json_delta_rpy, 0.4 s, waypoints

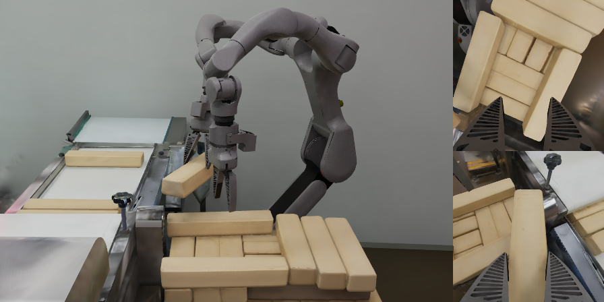R 507 122 237, 34 36 -87, 73 -69 0, 75. L 517 426 232, 0 0 -100, -10 100 0, 90. Camera 977 1682 876, -33 -88 -34, -94 35 0

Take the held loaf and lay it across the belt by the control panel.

{"right": {"position": {"x": 21.6, "y": -43.7, "z": 6.8}, "rotation": {"roll": 0.1, "pitch": 0.2, "yaw": -3.3}, "grip": 0.59}, "left": {"position": {"x": 0.2, "y": -0.2, "z": 0.0}, "rotation": {"roll": 0.0, "pitch": -0.1, "yaw": 0.0}, "grip": 0.74}}
